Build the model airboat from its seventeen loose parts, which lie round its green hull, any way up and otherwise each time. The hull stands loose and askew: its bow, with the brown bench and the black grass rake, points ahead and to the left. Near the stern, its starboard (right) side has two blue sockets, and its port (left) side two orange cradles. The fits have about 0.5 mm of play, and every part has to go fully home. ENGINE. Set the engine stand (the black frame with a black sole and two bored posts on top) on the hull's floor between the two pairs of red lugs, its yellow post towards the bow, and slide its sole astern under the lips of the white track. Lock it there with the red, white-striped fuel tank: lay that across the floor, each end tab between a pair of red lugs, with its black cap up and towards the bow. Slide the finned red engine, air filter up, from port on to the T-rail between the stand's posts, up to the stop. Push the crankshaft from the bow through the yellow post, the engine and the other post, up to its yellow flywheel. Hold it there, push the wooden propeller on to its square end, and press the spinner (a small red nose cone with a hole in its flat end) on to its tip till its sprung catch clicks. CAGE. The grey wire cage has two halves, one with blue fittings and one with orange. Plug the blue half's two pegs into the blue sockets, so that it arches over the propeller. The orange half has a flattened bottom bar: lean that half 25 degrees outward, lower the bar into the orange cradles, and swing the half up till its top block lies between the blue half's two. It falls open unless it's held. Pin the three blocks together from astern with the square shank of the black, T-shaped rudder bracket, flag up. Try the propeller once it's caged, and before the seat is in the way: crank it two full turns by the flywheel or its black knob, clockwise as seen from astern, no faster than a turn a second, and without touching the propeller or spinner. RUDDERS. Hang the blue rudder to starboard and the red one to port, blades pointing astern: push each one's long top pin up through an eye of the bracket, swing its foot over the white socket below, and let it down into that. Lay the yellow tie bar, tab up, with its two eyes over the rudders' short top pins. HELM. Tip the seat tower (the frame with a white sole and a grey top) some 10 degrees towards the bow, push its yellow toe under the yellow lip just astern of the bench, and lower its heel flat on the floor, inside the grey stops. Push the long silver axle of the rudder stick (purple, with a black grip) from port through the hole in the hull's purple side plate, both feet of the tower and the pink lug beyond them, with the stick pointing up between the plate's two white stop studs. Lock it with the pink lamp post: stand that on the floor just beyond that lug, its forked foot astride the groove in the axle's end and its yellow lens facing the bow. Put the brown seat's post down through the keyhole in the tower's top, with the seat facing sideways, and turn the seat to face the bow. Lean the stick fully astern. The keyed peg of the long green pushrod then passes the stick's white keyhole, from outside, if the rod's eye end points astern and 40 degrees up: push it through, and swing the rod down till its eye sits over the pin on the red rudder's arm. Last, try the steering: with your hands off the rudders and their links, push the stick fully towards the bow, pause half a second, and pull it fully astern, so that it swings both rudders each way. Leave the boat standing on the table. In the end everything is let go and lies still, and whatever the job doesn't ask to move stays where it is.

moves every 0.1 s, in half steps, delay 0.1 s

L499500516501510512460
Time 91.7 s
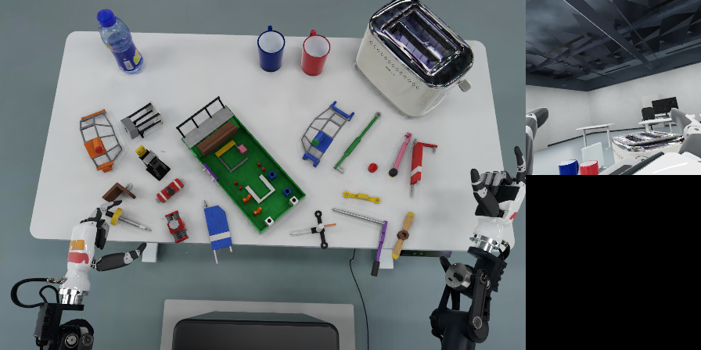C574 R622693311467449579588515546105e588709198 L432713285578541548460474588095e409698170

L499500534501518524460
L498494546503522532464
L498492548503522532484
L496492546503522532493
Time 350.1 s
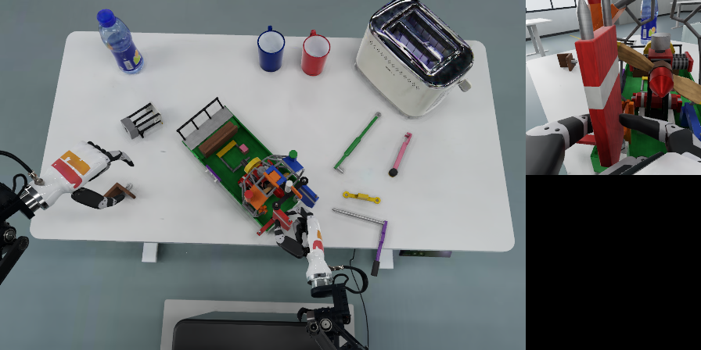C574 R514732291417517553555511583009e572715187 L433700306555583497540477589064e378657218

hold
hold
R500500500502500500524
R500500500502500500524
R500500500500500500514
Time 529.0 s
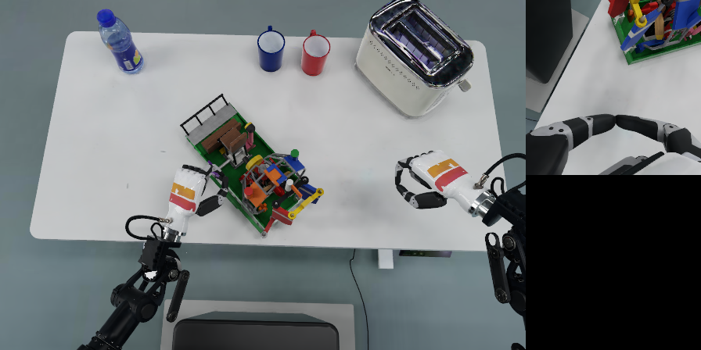C574 R572700301447585500466479592000e617673210 L482725313579543544487442580012e419714214

hold
hold
hold
L502500500500500500525
L502500500500500500525
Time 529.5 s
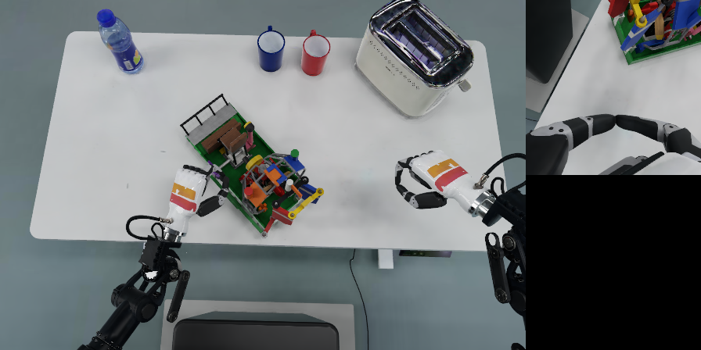C574 R572700301447585500466479592000e617673210 L482725313579543544487442580012e419714214

L500500500500500500516
L494498502
L496498502
L496498502
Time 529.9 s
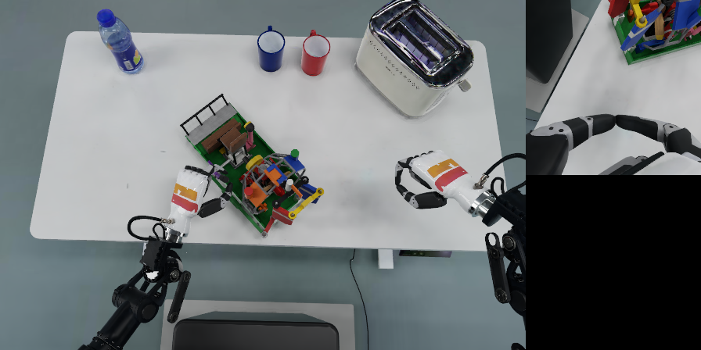C574 R572700301447585500466479592000e617673210 L483725313580543543487442581027e419713213

L496498502
L486492495
L473488487
L465486484
L463486484498502502500
L449478486492508510500
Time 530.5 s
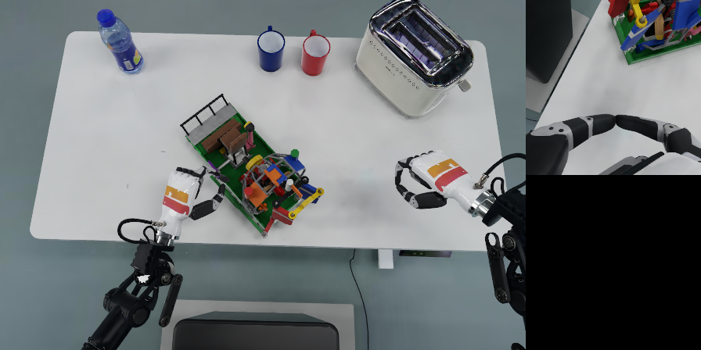C574 R572700301447585500466479592000e617673210 L477721310580542543487442581027e413711210

L438472491489512519500e435466485
L440472495491512520500e442466491
L444476490491514518500
L438472493489516521500
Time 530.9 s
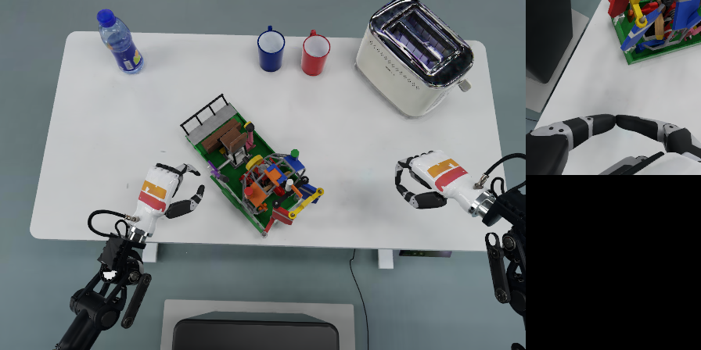C574 R572700301447585500466479592000e617673210 L466716309578554532501448586027e402705209

L440474495491512520500
L442472497491514522500
L438470495489516523500
L440468499491512520500
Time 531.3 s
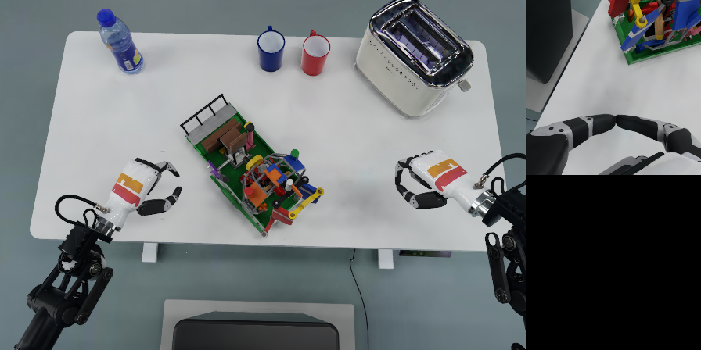C574 R572700301447585500466479592000e617673210 L455711308573565521514456589027e393696210

L442470499491512520500
L442468497491514520500
L440470501491512520500
L462482502495506514500
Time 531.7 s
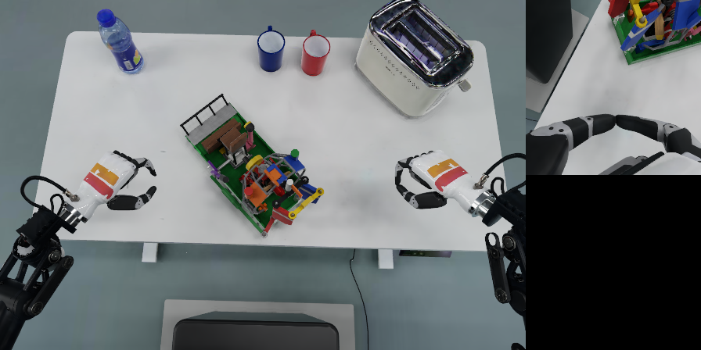C574 R572700301447585500466479592000e617673210 L443705306564576507529467590027e384683212

L470482503496504510500
L474484499496506508500
L470482503496506510500
L476486501496506508500
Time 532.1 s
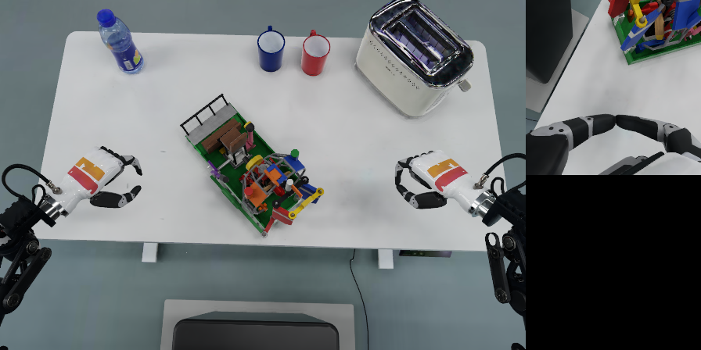C574 R572700301447585500466479592000e617673210 L438703306560580503534471590027e382677213

L480486503498504506500
L486492501
L488492501498502504500
L488494499496504504500
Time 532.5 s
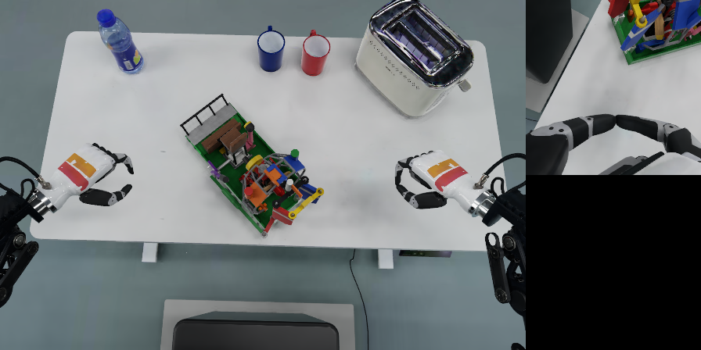C574 R572700301447585500466479592000e617673210 L435701306557582499537475589027e381674215

L488492501
L488492503498502504500
L492496500
L496496502
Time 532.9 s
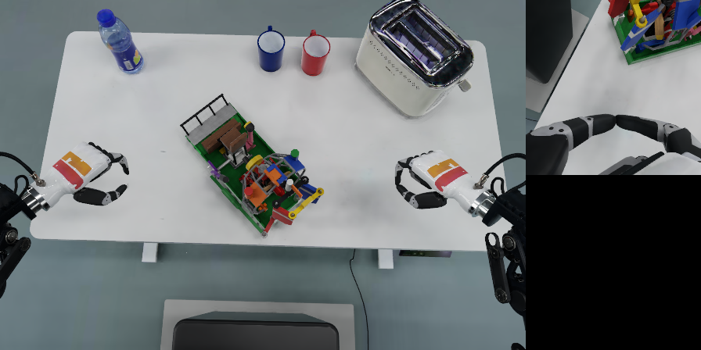C574 R572700301447585500466479592000e617673210 L433700306555583497539477589027e381672216

hold
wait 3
R500500500498500500533
R500500500498500500533
R500500500500500500522
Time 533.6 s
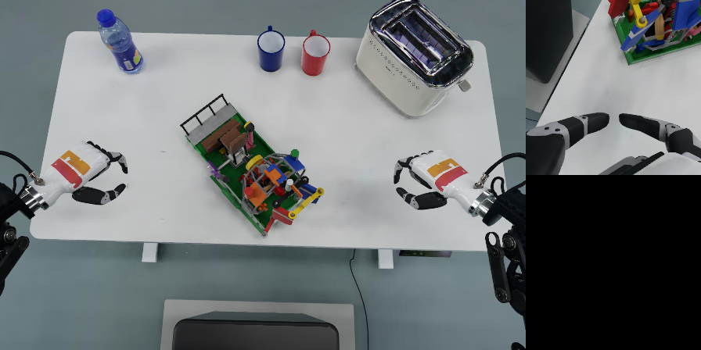C574 R572700301447585499466479592025e617673210 L433700307555583497540477589027e380672216

R500500500500500500506
hold
hold
hold
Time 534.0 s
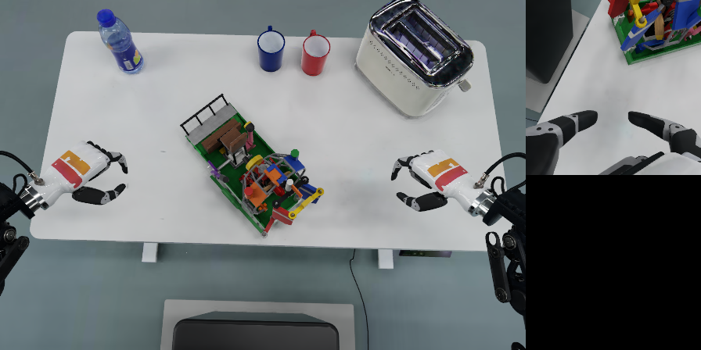C574 R572700301447585499466479592027e617673210 L433700307555584497540477589027e380672216

hold
hold
hold
hold
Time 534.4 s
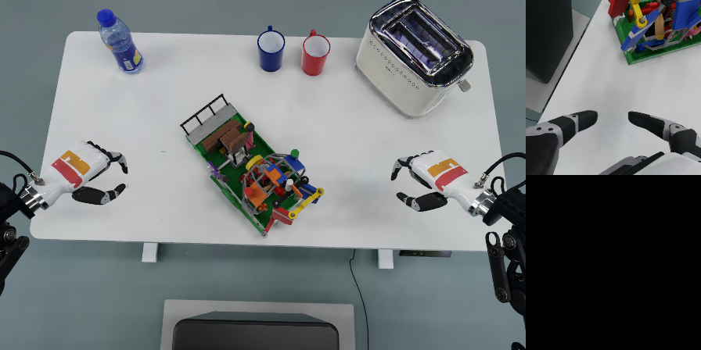C574 R572700301447585499466480592027e617673210 L433700307555584497540477589027e380672216

hold
hold
hold
hold
